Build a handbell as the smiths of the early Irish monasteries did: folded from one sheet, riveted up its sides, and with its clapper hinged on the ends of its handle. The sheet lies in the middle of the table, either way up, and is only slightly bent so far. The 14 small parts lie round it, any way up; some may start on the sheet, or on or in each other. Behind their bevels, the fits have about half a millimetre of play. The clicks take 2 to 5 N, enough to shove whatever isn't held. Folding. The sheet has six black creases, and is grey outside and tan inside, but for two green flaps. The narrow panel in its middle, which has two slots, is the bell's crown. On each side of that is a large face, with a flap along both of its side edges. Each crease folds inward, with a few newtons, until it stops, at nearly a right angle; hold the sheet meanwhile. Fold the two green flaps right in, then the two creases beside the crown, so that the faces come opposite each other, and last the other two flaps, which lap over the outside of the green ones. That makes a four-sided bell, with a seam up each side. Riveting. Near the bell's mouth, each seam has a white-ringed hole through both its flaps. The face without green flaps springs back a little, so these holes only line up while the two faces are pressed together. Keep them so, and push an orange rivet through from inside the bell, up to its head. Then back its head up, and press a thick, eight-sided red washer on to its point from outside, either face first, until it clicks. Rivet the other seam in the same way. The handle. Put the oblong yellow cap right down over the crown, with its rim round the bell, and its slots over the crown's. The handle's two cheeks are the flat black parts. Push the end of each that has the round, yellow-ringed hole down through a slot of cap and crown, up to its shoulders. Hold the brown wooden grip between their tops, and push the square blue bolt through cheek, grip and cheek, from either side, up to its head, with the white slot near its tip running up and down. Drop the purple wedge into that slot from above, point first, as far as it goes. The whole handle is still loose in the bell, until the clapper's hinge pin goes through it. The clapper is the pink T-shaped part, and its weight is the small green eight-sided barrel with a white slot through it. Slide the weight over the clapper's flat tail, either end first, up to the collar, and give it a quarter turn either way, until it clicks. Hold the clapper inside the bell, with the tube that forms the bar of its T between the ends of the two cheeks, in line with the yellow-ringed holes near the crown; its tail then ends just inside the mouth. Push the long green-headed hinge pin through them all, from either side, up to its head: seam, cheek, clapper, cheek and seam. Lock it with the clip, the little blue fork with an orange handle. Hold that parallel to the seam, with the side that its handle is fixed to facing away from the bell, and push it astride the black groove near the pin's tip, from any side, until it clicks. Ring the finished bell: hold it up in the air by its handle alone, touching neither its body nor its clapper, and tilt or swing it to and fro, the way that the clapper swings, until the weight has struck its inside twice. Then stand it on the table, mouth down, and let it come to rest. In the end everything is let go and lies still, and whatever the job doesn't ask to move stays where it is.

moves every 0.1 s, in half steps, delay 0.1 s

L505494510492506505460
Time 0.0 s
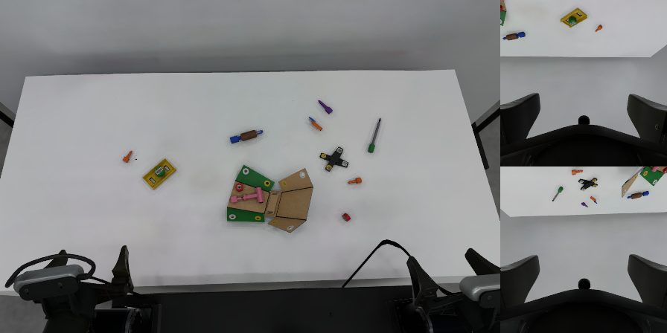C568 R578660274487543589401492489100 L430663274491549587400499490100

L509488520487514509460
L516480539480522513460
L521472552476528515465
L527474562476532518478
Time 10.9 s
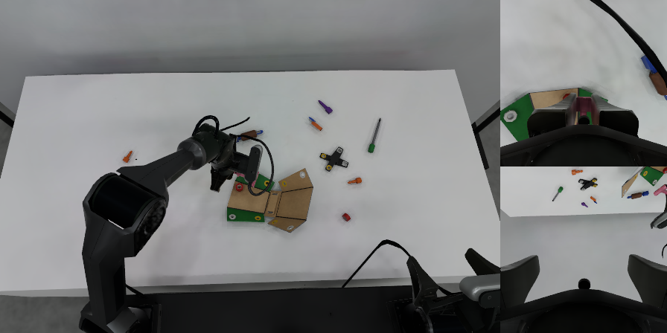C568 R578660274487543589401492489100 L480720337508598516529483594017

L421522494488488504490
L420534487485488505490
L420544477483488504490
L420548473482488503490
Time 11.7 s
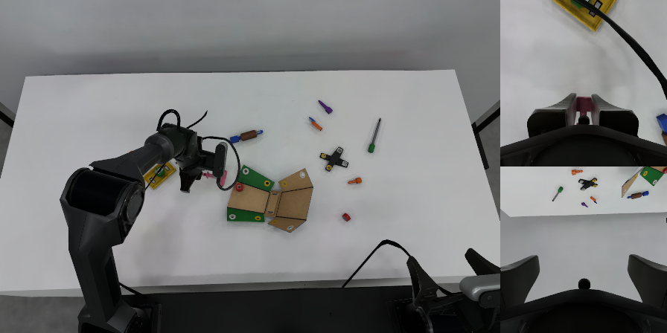C568 R578660274487543589401492489100 L458727336504600508516492598016

L451558469487492501490
L463564472488494500490
L477558476491496499490
L487550480493498500490
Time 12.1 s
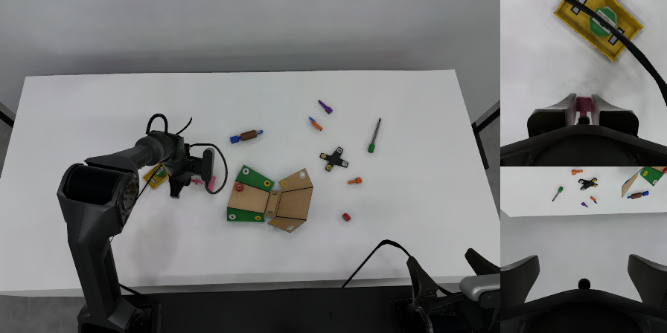C568 R578660274487543589401492489100 L450734333504600504512496599016

L493538481493498500490
L495532482493498500490
L495524482493500500490
L495518482
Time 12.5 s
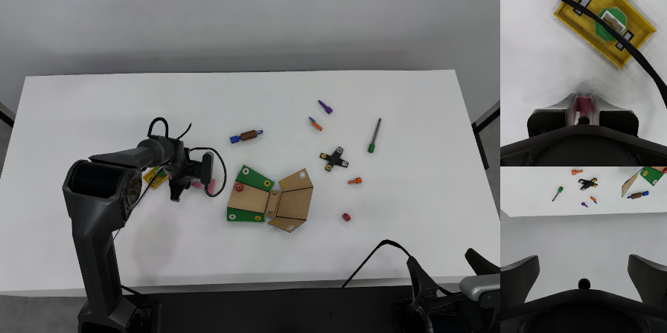C568 R578660274487543589401492489100 L450739333504600503512496599016

L494514484496500500514
L494514484496498500509
L495514482494498501506
L494512480493498500500
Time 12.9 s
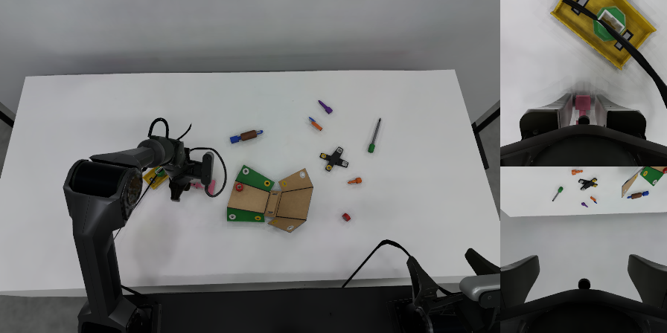C568 R578660274487543589401492489100 L450739333504600504512496599026

L495512482493498500500
L496508488
L497504493
L499504494
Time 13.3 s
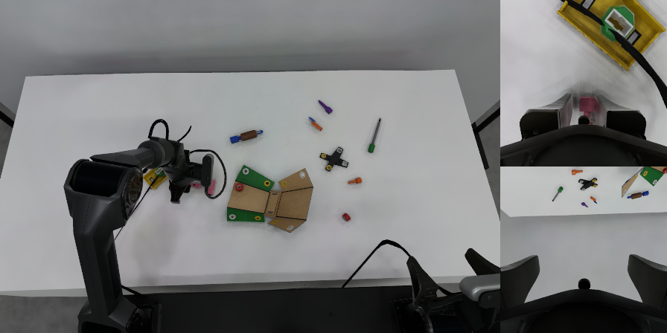C568 R578660274487543589401492489100 L450740332504600503511497599026

L499488494
L500472493
L500458493
L501448498
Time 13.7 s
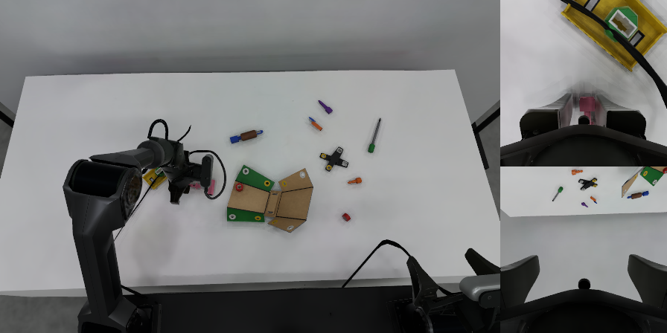C568 R578660274487543589401492489100 L449739331504600501511499599026

L520456506501492498509
L538466510501482498509
L566470516503470499505
L586466522503462499500
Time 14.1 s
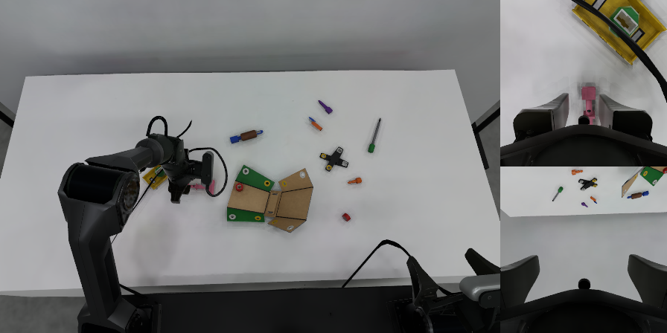C568 R578660274487543589401492489100 L452734330503600500505500600034

L566472519503470499500
L565474513503470499500
L571476508502466501500
L559478507502472501500
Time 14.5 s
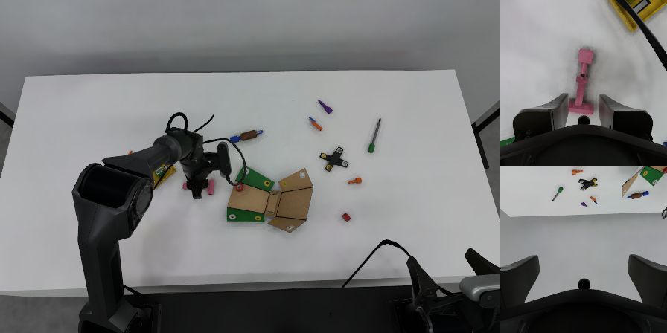C568 R578660274487543589401492489100 L463731332503600501487499599034

L565476506503470499500
L569474504503468499500
L561478506503472499500
L560478503503474499500
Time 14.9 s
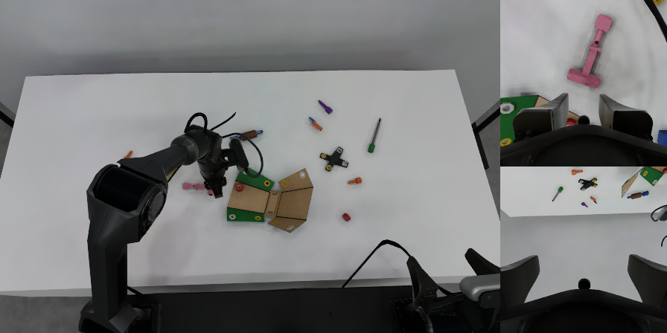C568 R578660274487543589401492489100 L473729331502600501470499595034

L554482501503476499500
L549482501503478499500
L545482500503482499500
L533484504503488499500
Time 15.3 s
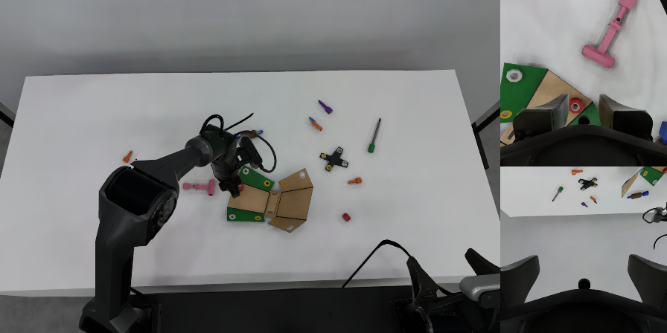C568 R578660274487543589401492489100 L481728330502600502458499591034

L527492506503490499500
L522498507503492499500
L522500507503494499500
L522500507503494499500
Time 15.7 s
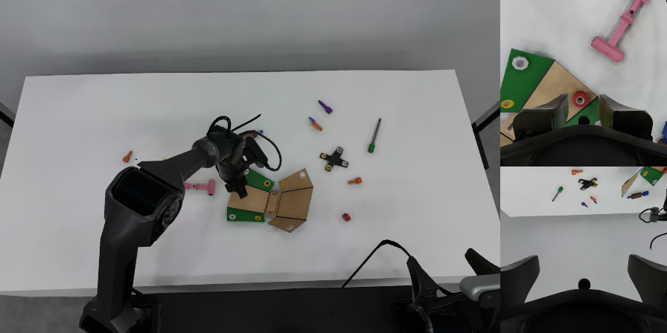C568 R578660274487543589401492489100 L484729329501600501453500588034

L523500508506496499500
L523500508506496499500
L521496511507496497500
L516492512507498497500
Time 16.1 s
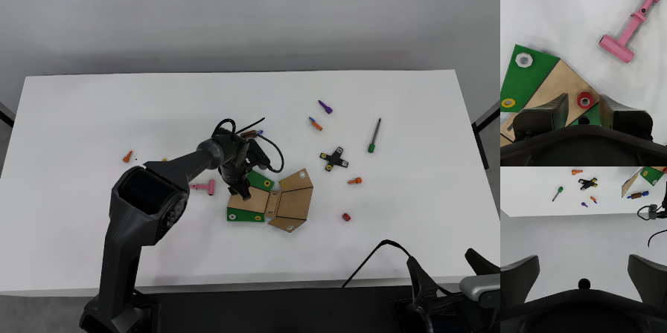C568 R578660274487543589401492489100 L485731327500600500450500587034

L516488515507500497500
L515488514507500497500
L515488514507500497500
L515488514507500497500
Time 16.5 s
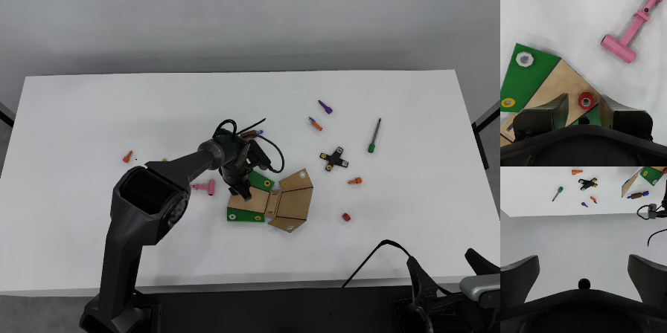C568 R578660274487543589401492489100 L485731328500600500450500586034

L513490513507500497500
L508492510
L503494507
L502494504
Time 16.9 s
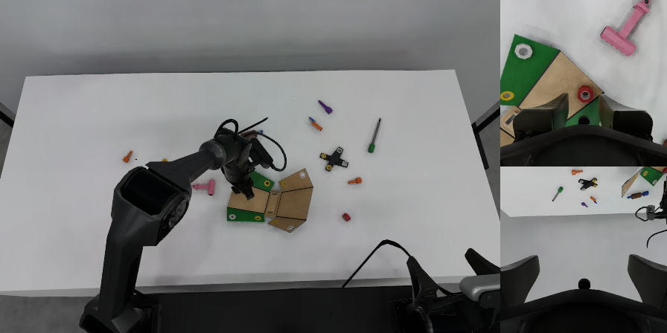C568 R578660274487543589401492489100 L487731329502600502449499586034

L501496503
L501496503
hold
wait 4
R489494510491494499460 L499520502500502500500
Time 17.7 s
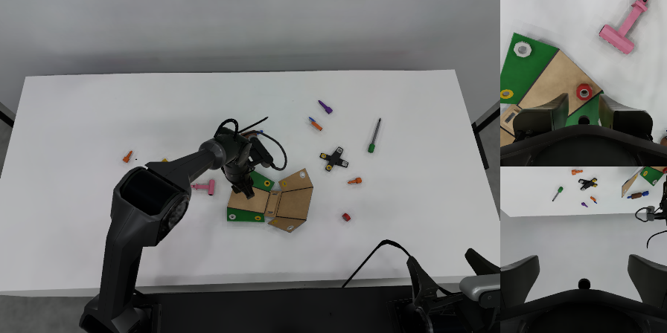C568 R578660274487543589401492489100 L487730329502600502449499586034

R478490519485488497460 L498540506500504500500
R463484536476478497460 L498548503
R454478546472472496460 L496552500
R449478560471470498472 L494540498
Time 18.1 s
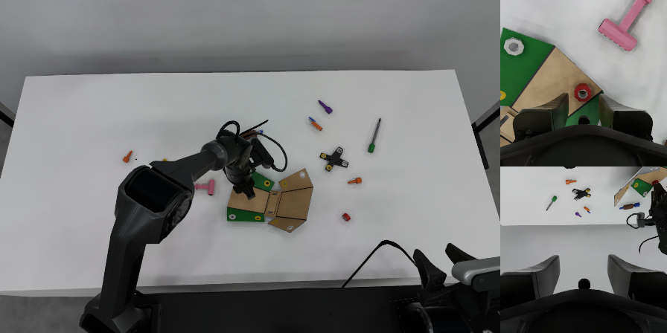C568 R574659279480555581402492481036 L488735330503600504450498587034

R447480568471470500489 L494530498
R446488572473472502500 L492520497
R449494576472472503500 L492514497
R461496561482478503500 L492512497
